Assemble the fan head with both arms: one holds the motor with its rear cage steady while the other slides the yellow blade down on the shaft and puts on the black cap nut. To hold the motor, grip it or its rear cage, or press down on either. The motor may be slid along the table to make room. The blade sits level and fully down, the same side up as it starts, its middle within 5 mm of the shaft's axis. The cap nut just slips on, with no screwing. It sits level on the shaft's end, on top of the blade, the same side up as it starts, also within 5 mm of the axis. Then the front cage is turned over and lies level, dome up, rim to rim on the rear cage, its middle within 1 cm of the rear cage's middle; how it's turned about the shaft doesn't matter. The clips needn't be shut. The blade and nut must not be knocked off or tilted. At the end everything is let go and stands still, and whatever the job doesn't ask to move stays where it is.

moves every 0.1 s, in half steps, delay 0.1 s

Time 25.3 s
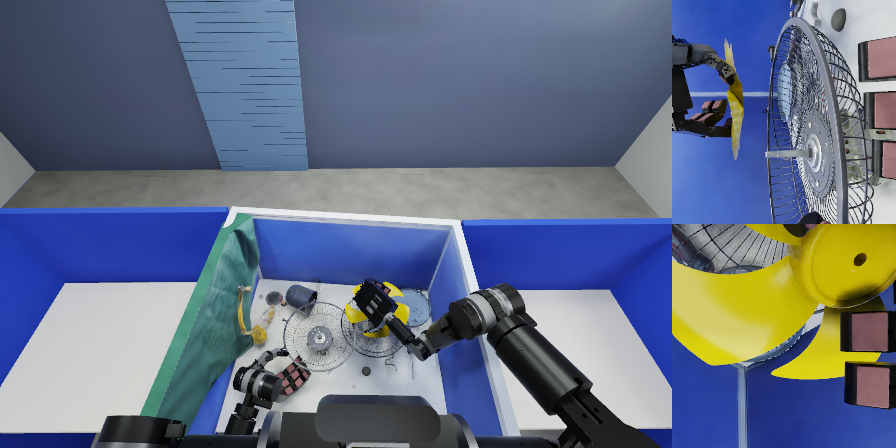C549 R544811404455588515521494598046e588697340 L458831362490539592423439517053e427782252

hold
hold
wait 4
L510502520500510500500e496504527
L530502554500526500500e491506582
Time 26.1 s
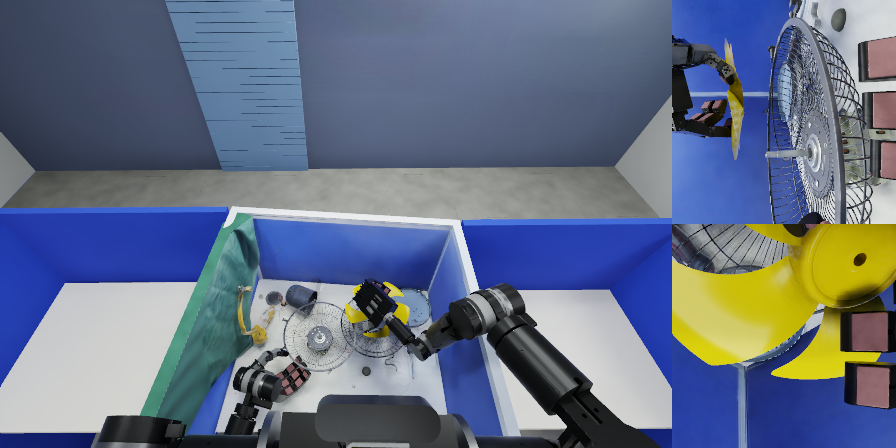C549 R544811404455588515521494598046e588697340 L460832363494539592423439521053e426782256

L531496563502526499500e491504591
L510494533502512499500e495500543
L497498508
hold
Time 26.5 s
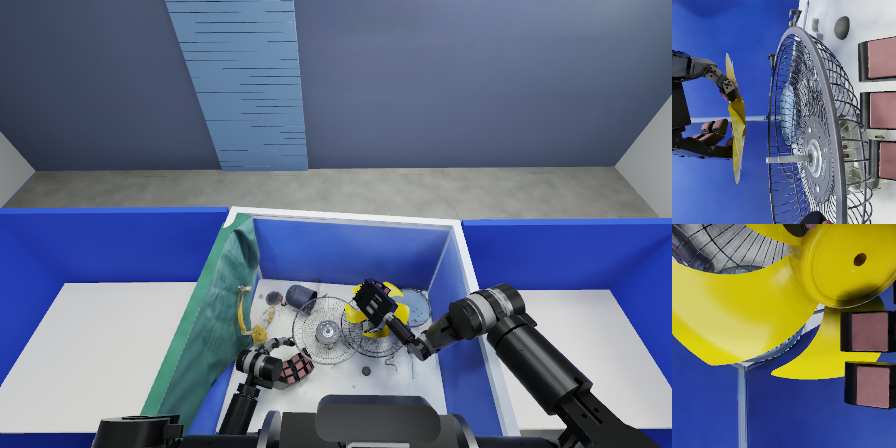C549 R544811404455588515521494598046e588697340 L463831371505538592426439529053e425782266

hold
hold
L500500500500500500524
L500500500500500500524
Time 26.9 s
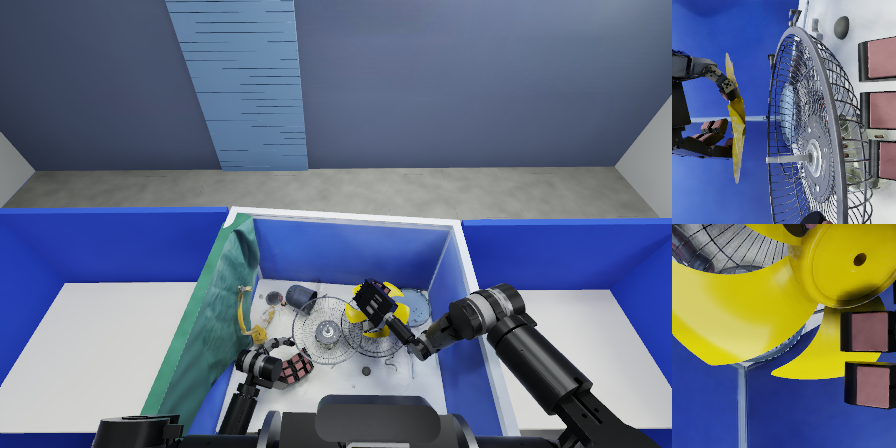C549 R544811404455588515521494598046e588697340 L463831371505538592426439529071e425782266

L500500500500498500506
hold
hold
hold
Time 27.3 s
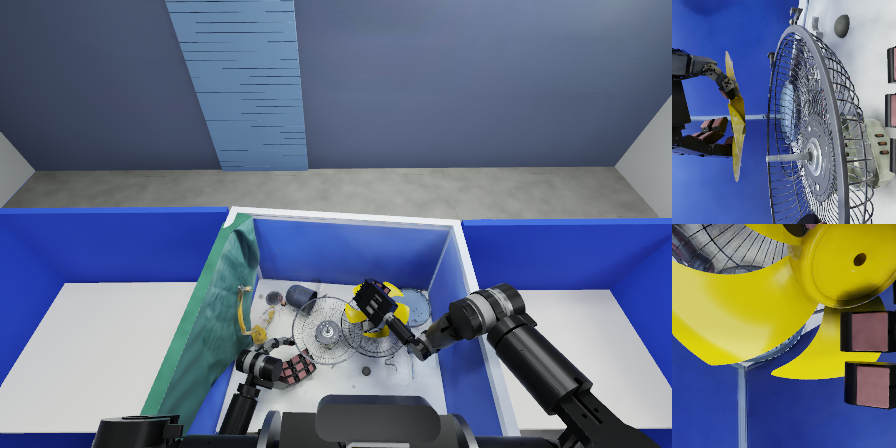C549 R544811404455588515521494598046e588697340 L463831371504538592426439529077e426782266

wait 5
L505502502500498500500e507498501
L513504507500492500500e520496499
L515504508500492500500e521494498
L510502502e509498500
hold
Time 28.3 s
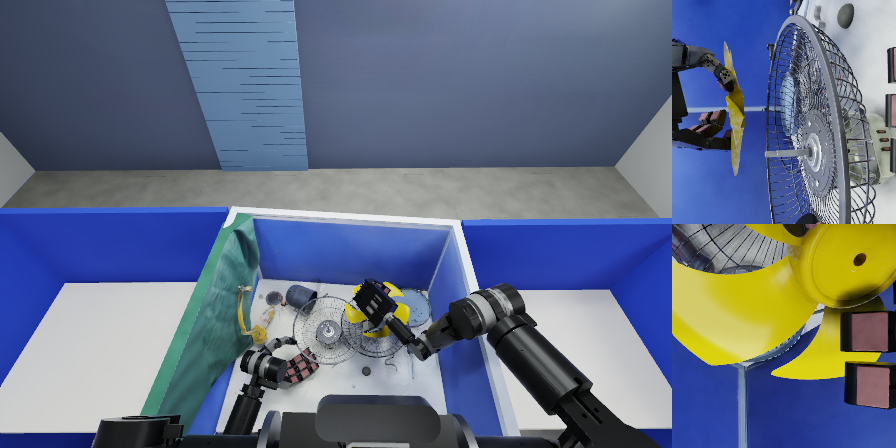C549 R544811404455588515521494598046e588697340 L465832372500538592425439525077e428781265

hold
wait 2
L503498501e502500504
L507496505e505498506
L509496504e505498506
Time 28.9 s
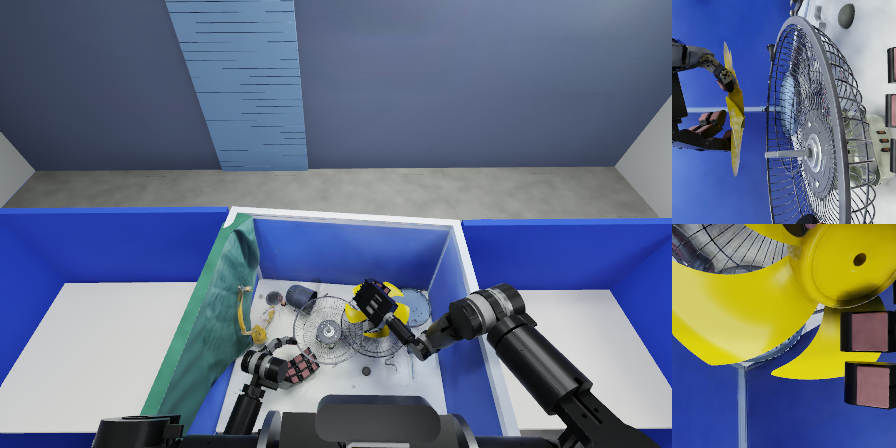C549 R544811404455588515521494598046e588697340 L466832373500538592425439525077e429781265

L505498502e504498503
hold
hold
hold
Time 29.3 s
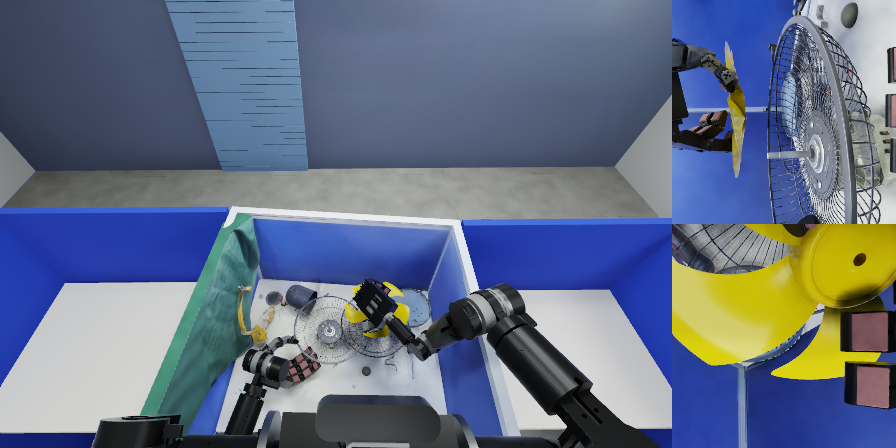C549 R544811404455588515521494598046e588697340 L467831373500538592425439525077e430781266

hold
L502498499500498500500e505498497
L507498496500494500500e513496491
L508498494500494500500e514496488
L504498495e506498495
hold
